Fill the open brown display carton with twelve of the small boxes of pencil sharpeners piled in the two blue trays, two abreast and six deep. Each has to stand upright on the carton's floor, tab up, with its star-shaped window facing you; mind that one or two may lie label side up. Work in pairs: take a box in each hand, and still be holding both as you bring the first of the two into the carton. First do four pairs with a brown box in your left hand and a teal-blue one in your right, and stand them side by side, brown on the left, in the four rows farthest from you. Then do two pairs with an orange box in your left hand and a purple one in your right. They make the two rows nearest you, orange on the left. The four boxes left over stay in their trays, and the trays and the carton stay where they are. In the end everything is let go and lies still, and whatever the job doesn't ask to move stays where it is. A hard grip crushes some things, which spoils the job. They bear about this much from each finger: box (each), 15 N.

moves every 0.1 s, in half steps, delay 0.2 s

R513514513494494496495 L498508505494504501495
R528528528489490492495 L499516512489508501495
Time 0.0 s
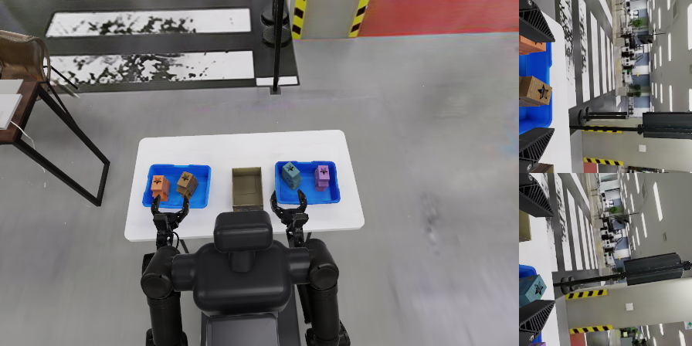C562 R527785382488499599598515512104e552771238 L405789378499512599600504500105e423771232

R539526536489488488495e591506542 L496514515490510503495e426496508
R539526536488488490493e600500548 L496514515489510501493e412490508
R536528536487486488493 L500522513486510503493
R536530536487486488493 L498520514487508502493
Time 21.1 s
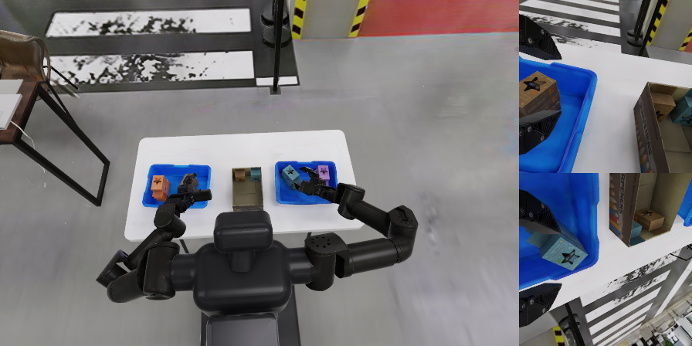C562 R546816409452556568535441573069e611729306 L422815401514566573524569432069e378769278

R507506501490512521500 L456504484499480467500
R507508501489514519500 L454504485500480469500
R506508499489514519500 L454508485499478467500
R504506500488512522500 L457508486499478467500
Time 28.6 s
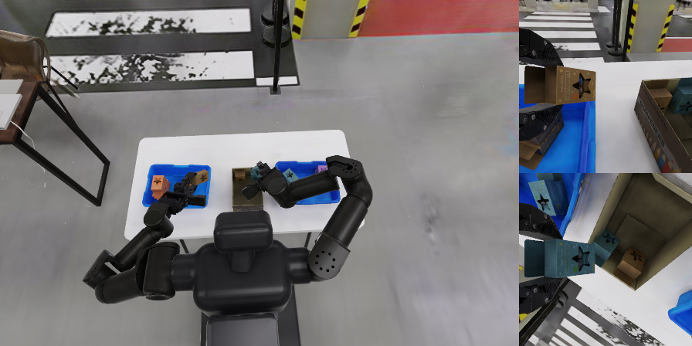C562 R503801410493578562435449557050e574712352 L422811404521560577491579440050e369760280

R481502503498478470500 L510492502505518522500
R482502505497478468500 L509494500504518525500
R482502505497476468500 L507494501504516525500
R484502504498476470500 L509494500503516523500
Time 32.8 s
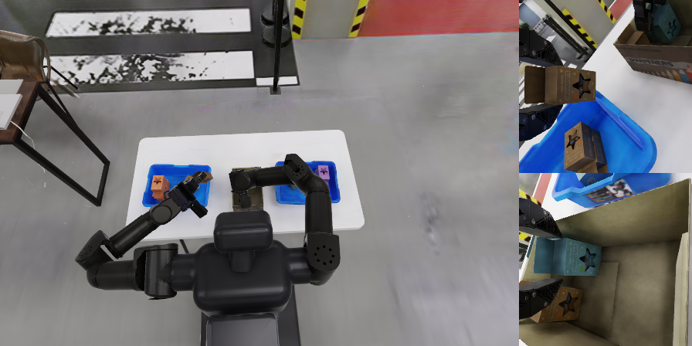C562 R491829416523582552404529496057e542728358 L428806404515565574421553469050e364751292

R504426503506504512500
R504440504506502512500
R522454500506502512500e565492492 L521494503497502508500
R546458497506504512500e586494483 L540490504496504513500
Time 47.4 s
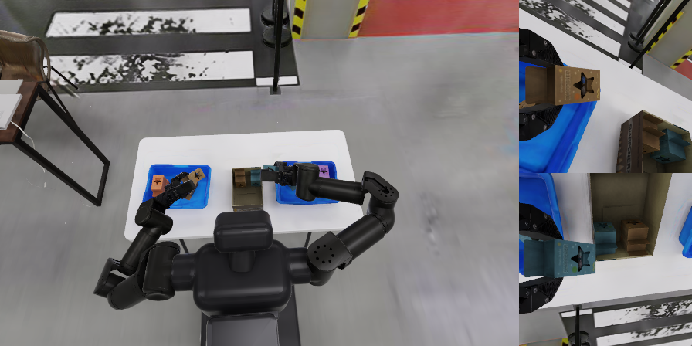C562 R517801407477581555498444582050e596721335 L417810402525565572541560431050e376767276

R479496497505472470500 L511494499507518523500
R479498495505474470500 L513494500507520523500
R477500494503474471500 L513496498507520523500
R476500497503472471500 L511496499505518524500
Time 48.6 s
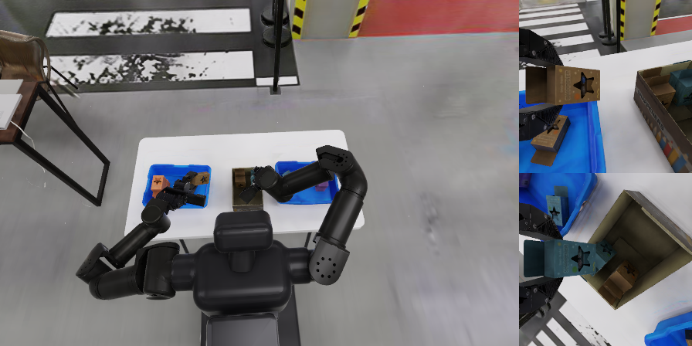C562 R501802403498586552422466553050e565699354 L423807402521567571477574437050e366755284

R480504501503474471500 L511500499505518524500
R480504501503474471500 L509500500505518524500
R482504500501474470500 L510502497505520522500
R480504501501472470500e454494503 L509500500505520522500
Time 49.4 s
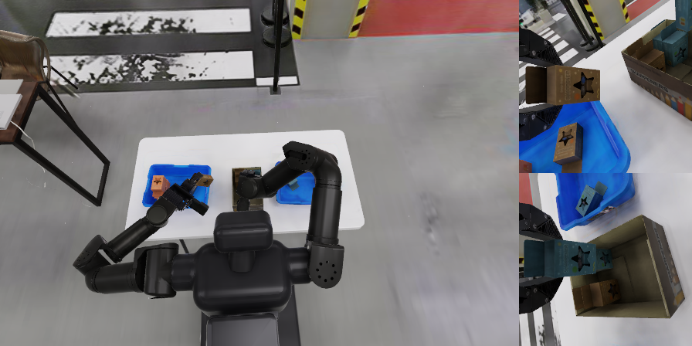C562 R492805401513583555402504517050e543693357 L427807401518568571439564454050e364751289

R493500504500482478500e491518505 L506502499502514517500
R489506496497486481500 L504500503503512514500
R487504500499484480500 L505500502504514516500
R487504500498478474500e479514504 L506500499504516521500
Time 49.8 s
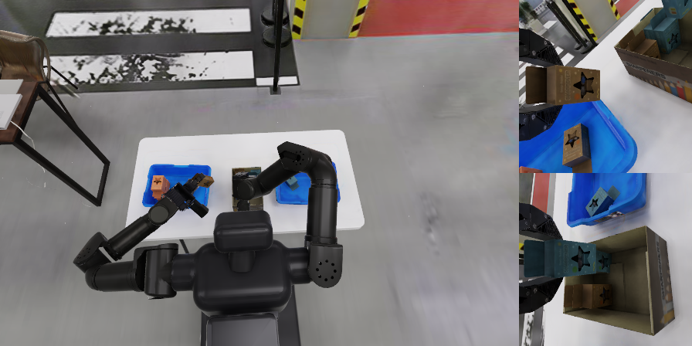C562 R490805401518581556402518506050e539694358 L429807401517569571429558460050e364750291

R495498503500484482500e505524506 L504500500503510514500
R496502500
hold
hold
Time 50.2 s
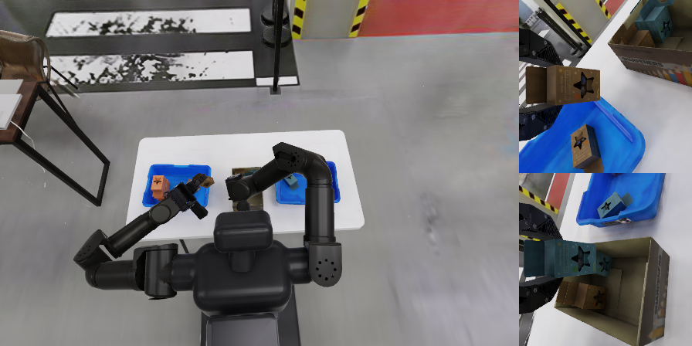C562 R488806401521579558404529495050e536696358 L429806401515569571421552467050e364750292

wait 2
R500530500
R498560501499502498500
R500552496e505564509
R501550502e518570509
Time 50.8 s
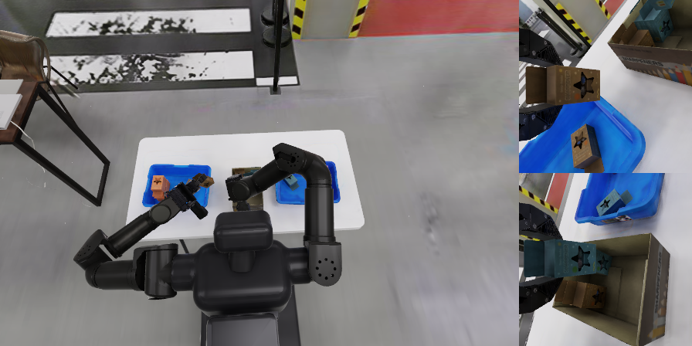C562 R488811401522579557404529496050e536701359 L429807401515569571421551467050e364750292

R503566505
R504558503
R505550511e513560498
R507554519e519572497
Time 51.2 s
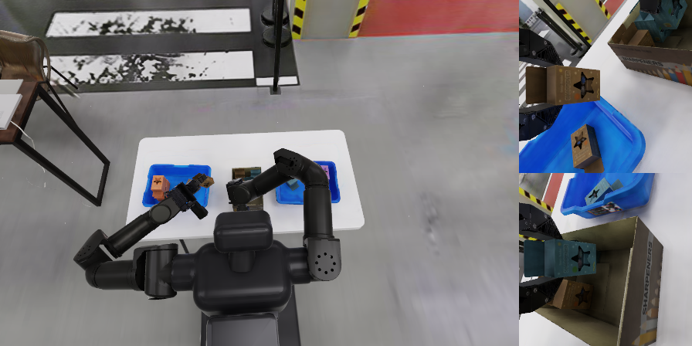C562 R489822402522579557405530496050e537713360 L429807401515569571421551467050e364750292

R513554516
R509538518
R506520517e513534495
R505514509e518534495
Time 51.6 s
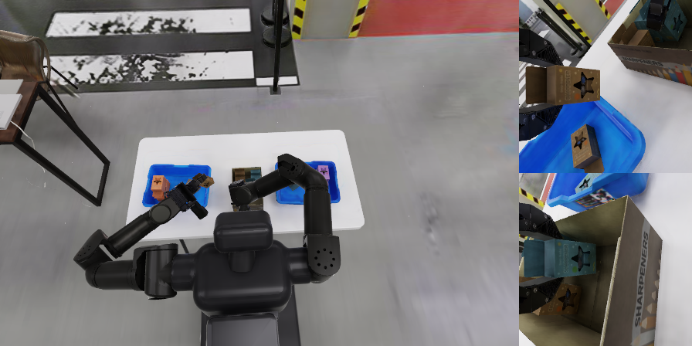C562 R490830407522579557404529496050e539723359 L429807401515569571421551467050e364750292

R500508500
hold
R499500503500500500514
R501500502500500500507
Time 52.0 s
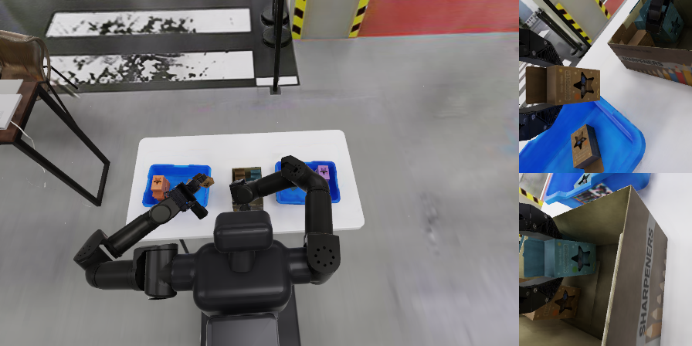C562 R490832408522579557405530496050e540727359 L429807401515569571421551467050e364750292

R500496500
R498490501e519516497
R499472503e528510497
R499462498
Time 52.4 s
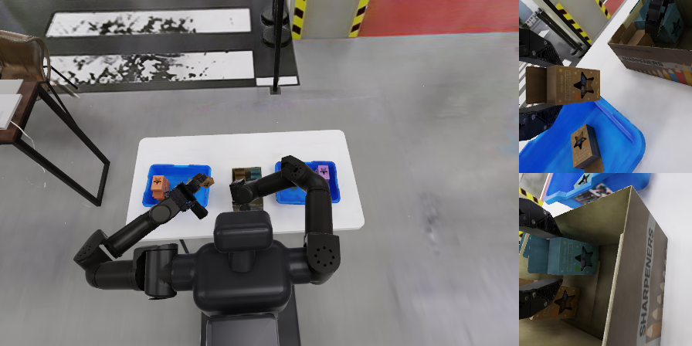C562 R490831408522578558405530496057e542726359 L429807401515569571421551467050e364750292

R497442499502502508500
R502426504505504513500
R504440504504504512500e546484497
R524454503503502510500e561490492 L520494499498502505500
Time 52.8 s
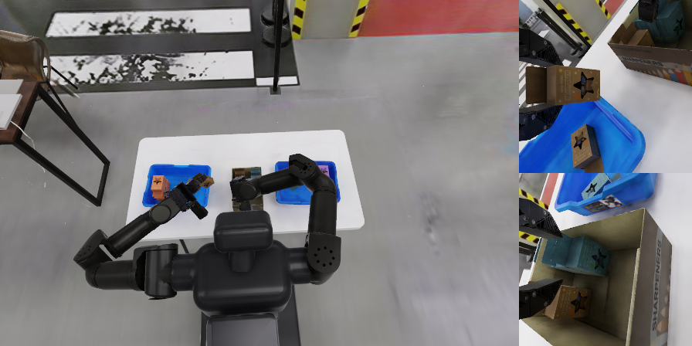C562 R491821408520579557403526498057e549725358 L429807401515569571421551467050e364750293

R547462499502504513500 L539490498499504512500
R547464501502504513500 L546484502502506508500
R542470503503504514500 L552484501501508511500
R548478502504506516500 L557482502499508516500
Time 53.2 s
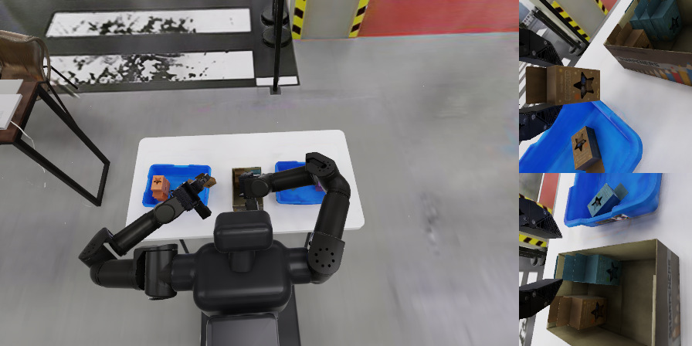C562 R499813408515580558402518501057e563722356 L435806401512570570417546468050e368754296

R557486502503506519512 L570482501498508514500
R558492500503506519512 L568484501501508515500
R561492501502506517510 L568490501499510516500
R558494500502506517500 L566494502496510515500
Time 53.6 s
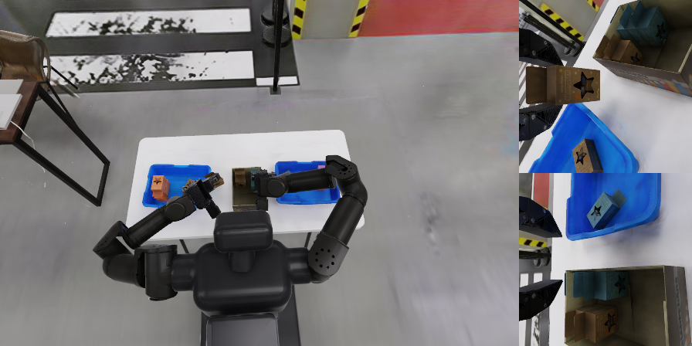C562 R510810409507580560400505505066e578720349 L447803401507572569411535472050e375760305

R557492502502508517500 L562496502499508516500
R554494500500506518500 L557500502499508516500
R550494502502506517500e556506447 L554504500496508515500
R547494501501506515500e548508449 L546502502497508517500
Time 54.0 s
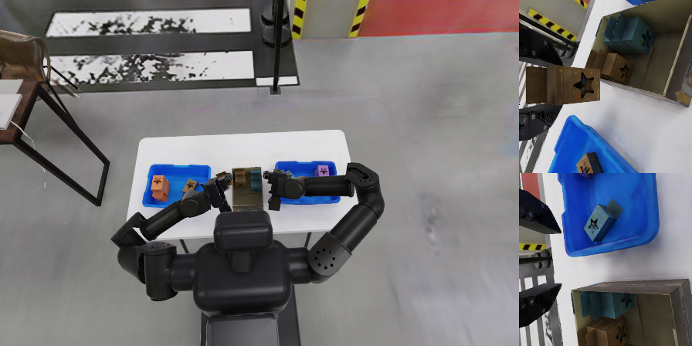C562 R521809409499580560401491510069e591719340 L459803401502574567405523477050e386765314

R539498498498506519500 L541504502497508517500
R536498500498508519500 L537504502496508515500
R533498499499508516500 L532504502496508515500
R529498499499506516500 L530504501496508515500
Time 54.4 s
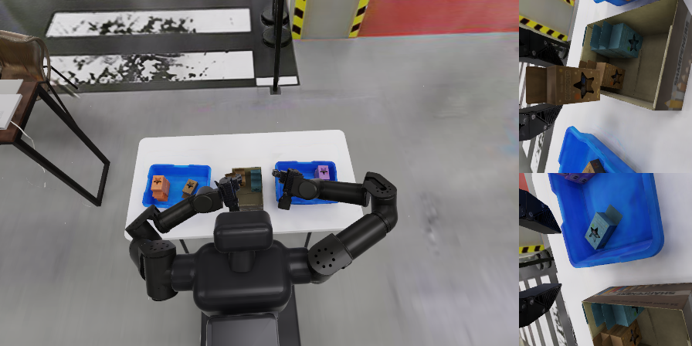C562 R530808409491579561403478514069e600720330 L468804401496576565402510482050e395766322

R515500499498502510500 L518502500498506510500
R515500499498504510500 L516502501497506508500
R516498501498504514500 L515506499496506513500
R516500501498504510500 L515502499497506508500
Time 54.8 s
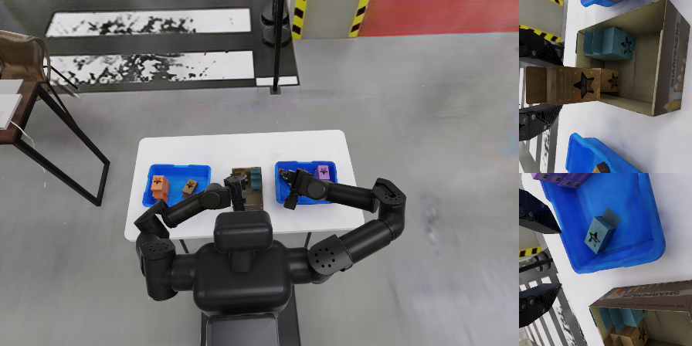C562 R533807409485578560406469517069e604719324 L472805401492577564401501487050e401765327

R513500500500504509500 L512502501497506508500
R512500501500504513500 L512504501496506511500
R515502499497504513500 L513502500496504511500
R514500502497504513500 L511502499495506512500
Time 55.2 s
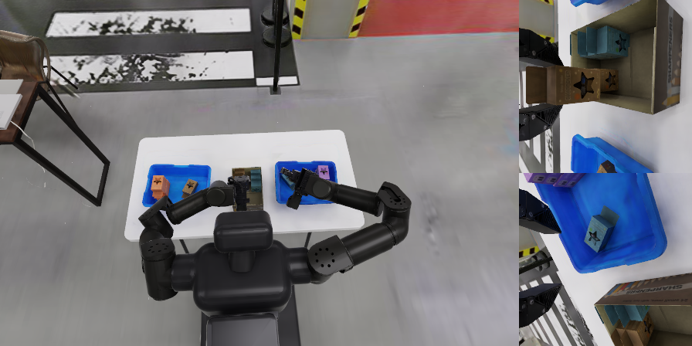C562 R536807409480577560410461520069e606719320 L475805401489577563401493491050e405764330

R514498502498506514500 L513502500496508513500
R512500501498504510500 L510500502497504508500
R506502499 L504502500e498484514
Le492484511
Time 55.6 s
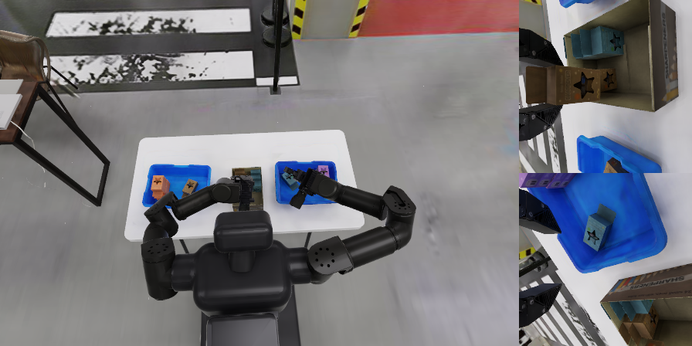C562 R538807409475576560414454523069e608719317 L477805401485578561401485495050e408762333

hold
hold
hold
hold
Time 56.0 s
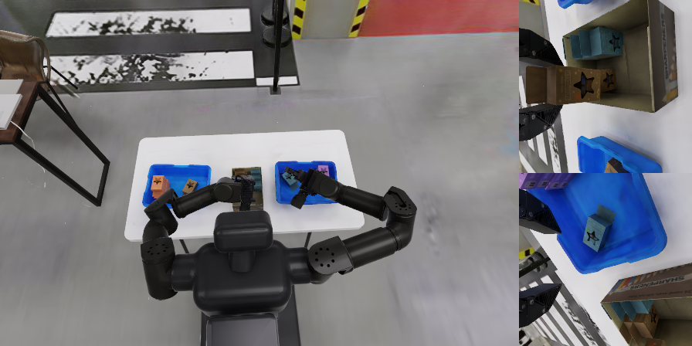C562 R539807409475576560414454523069e608719316 L477806401485578561401485495050e408761334

L499524498
L497548499
L494570501
L496574506
L497556504
L499550507
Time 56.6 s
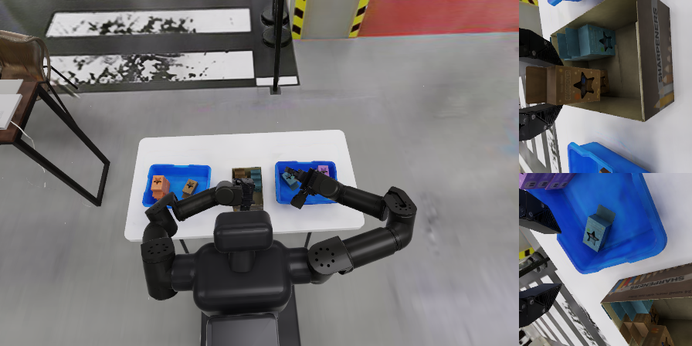C562 R539807409475576560415454523069e608719316 L477817402485578561401485495050e409763332

L499556516
L497550520
L497538521
L497520517
